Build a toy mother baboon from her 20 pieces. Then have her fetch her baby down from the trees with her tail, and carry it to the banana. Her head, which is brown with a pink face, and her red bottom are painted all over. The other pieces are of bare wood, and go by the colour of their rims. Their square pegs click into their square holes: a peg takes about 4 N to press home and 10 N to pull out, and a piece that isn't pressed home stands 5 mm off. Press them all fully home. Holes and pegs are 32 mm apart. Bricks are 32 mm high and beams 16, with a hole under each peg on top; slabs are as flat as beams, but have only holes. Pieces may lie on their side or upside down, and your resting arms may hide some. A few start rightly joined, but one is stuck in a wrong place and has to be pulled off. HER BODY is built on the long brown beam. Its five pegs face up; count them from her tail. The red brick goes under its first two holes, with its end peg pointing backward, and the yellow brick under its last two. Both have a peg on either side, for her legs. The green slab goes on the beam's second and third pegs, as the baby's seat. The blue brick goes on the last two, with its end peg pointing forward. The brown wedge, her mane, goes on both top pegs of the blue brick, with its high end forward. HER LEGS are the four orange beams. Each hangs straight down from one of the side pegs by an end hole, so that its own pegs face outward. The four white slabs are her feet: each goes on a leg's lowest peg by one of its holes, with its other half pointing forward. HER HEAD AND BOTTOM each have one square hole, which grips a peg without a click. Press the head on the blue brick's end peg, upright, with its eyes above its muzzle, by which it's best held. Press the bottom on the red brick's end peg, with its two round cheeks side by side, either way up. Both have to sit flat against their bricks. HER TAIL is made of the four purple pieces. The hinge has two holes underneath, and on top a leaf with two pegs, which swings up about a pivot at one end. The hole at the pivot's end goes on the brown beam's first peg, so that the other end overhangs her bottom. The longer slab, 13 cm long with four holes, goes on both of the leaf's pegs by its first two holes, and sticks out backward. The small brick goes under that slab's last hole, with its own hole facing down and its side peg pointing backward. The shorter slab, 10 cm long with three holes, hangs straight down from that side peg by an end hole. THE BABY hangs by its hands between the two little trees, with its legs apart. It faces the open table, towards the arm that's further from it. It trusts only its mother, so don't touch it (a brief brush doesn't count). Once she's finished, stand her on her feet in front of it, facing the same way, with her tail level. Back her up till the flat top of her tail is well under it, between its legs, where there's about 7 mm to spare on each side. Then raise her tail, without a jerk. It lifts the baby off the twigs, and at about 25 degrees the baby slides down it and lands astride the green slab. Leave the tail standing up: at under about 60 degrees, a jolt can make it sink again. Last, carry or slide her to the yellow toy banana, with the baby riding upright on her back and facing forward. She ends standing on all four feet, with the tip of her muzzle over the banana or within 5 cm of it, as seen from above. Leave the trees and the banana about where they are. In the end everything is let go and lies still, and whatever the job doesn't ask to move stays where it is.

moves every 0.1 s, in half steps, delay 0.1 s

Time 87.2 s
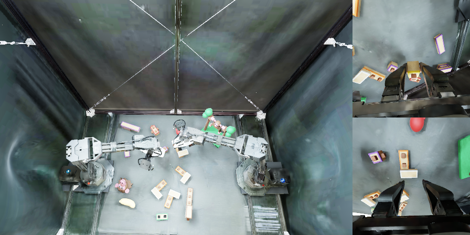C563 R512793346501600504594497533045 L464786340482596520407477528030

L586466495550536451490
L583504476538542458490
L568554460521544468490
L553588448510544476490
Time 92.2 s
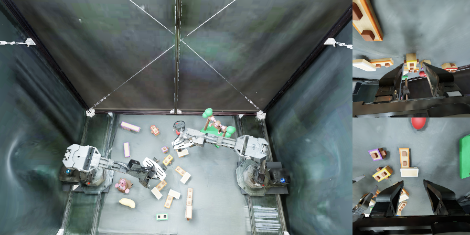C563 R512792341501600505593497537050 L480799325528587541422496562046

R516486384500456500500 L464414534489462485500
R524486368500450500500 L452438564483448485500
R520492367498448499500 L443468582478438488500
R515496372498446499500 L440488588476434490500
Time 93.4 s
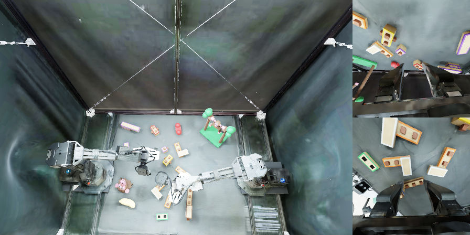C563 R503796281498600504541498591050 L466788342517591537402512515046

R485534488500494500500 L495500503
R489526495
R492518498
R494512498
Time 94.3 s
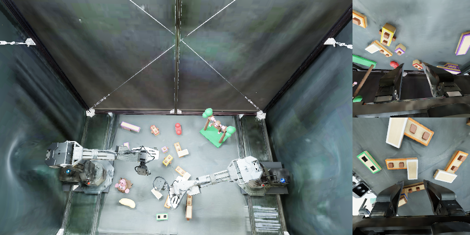C563 R502800279498600504539497592051 L465788342517591537402513513046

R496502499
hold
hold
hold
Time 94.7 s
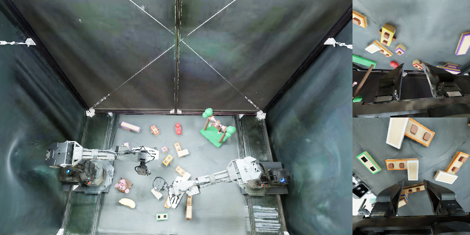C563 R501801279498600504538497592051 L465788342517591537402513513046

hold
R500520500
R500540500
R501550502
R505552503
R507540504
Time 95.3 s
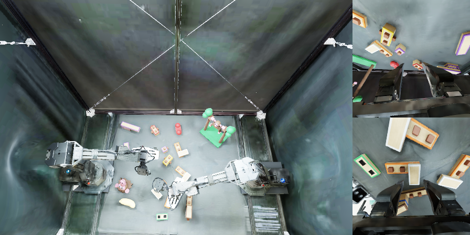C563 R500807279496600503538498592051 L465788342517591537402513513046

R509530504
R509518504
R509512504
R509508504
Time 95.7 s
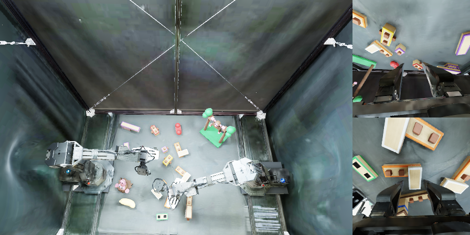C563 R500809279496600503538498592051 L465788342517591537402513513046

R509508504
R511508505
R507504504
R503502503
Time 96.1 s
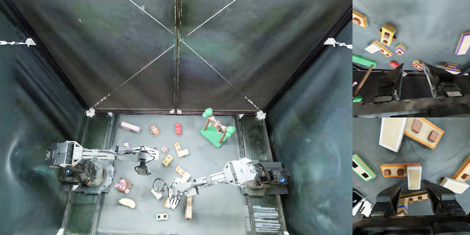C563 R501810279497600504538498592051 L465788342517591537402513513046

hold
hold
hold
R499500502500500500460
R499500502499500502460
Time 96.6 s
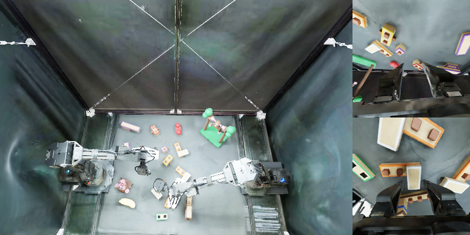C563 R501811279498600504538497592034 L465788342517591537402513513046

R499500502499500502462
R499498502500500500470
R500500500500500500470
R500498500500500500470
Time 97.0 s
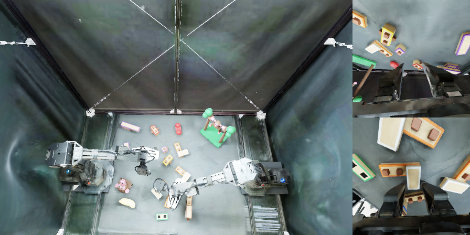C563 R501811279498600504538497592031 L465788342517591537402513513046

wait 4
R498494499
R500490500
R498474501
R498456501499496502490
R499446510499488504490
R498438516498480506490
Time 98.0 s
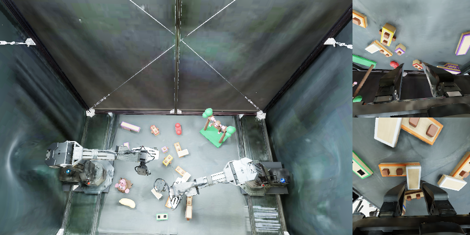C563 R503808280500600504534496594031 L465788342517591537402513513046

R499456520498478506490
R501480519498478506490
R503502513499486504490
R500516508499494504490
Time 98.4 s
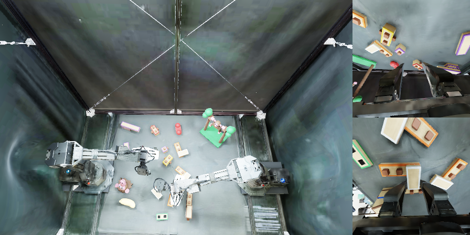C563 R504805283499600504521497598031 L465788342517591537402513513046

R497512503
R498510501
R498506501
hold
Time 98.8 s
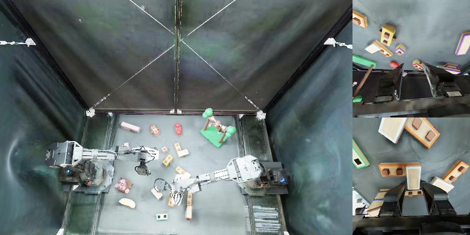C563 R504807283497600503521497598031 L465788342517591537402513513046

hold
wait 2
R499510502
R501516502500498500490
R501520502
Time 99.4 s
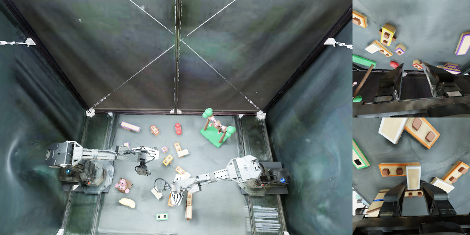C563 R504808283496600503520498598031 L465788342517591537402513513046

R499518502501498498490
R499516502
R499510502
R498504501
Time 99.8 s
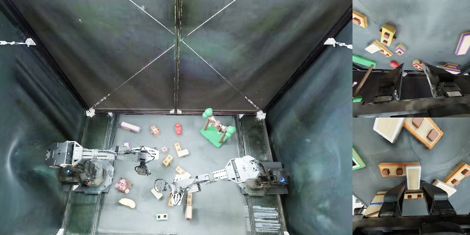C563 R504810283497600503519497598031 L465788342517591537402513513046

hold
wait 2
R498502499500498500521 L493504504494492500500
R500502500500498500521 L488510507487486501500
R500500500500500500518 L478522515475472500500
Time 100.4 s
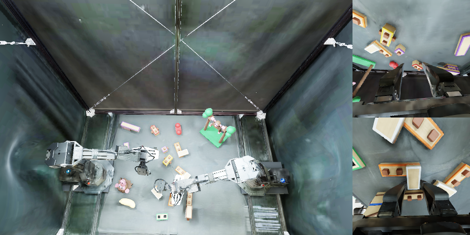C563 R504811283497600503519497598048 L464789342516592535401513509046

L471530517465460499500
R500494500 L468536519452446496500
R500488500 L470536519444438492500
R499470498500498500500 L482526520442434485500
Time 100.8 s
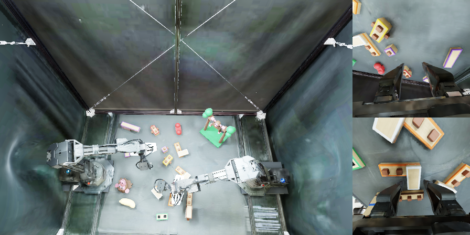C563 R505811283498600503519497598051 L457795345510599513404514474046

R497452495499494502500 L494516521441434481500
R496426484499476504500 L505504528443434473500
R499408473498462506500 L514496535446432469500
R505402458498440506500 L518484548449432464500
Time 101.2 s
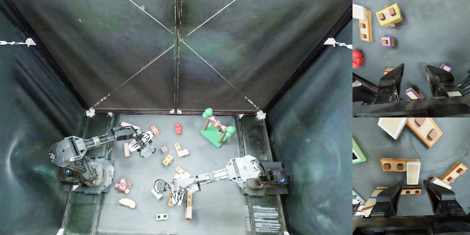C563 R506802282499600503502497600051 L456797350528595484430508429046

R511406441498422506500 L524476558452432461500
R517410434498412506500 L522470568460438463500
R521418433497408505500 L519468571466444464500
R523430436497408505500 L515474555477462471500
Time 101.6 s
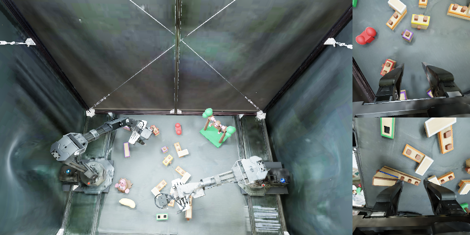C563 R510791274498600502456498590051 L459793359552583478460501408046

R524442438497408503500 L511478544485474478500
R529458437497408503500 L511486521493488488500
R529468437497408503500 L512492511498496493500
R527482445497418505500 L510498503
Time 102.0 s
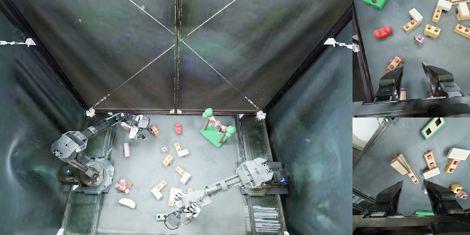C563 R516786264498600499410499544051 L460790364561576480472498404046

R529496454497430503500 L510498503
R523508467498452501500 L508498502
R517514475499468502500 L508498502
R510514484499484502500 L506498502
